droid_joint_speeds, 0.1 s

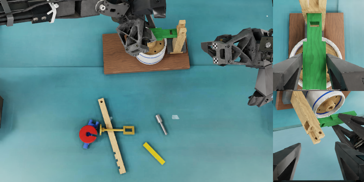R joints -19 -30 50 -19 28 -114, 136 -173 197, 37 59 -72, -41 80 44, 42. L joints 25 19 7 -25 31 39, 198 -38 127, 4 -60 -80, -100 -8 0, 30. Camera -157 4 837, 27 0 -96, 0 -100 0

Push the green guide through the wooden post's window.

[0.00, 0.00, 0.00, 0.00, 0.00, 0.00, 0.35, -0.01, 0.02, -0.02, 0.01, 0.00, -0.02, 1.00]
